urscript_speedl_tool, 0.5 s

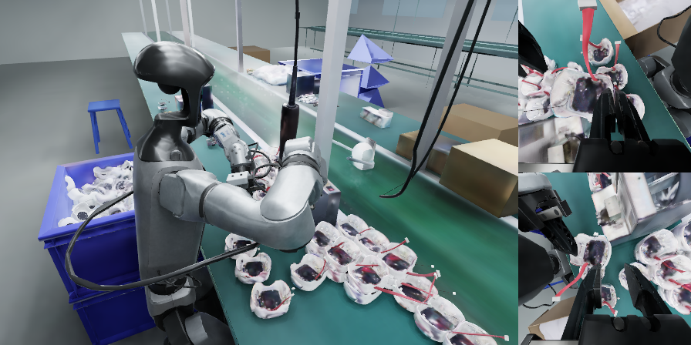R 62 416 546, -16 87 47, 99 17 2, 31. L -27 460 572, 15 71 -69, -98 19 -2, 4. Camera 583, 0 50 87, 100 0 0

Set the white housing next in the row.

speedl(in_tool([0.007, -0.004, 0.034, -0.02, 0.14, 0.01]), a=5) # right
rq_move(152) # right
speedl(in_tool([0.000, -0.001, 0.000, 0.00, 0.00, 0.00]), a=5) # left
rq_move(255) # left
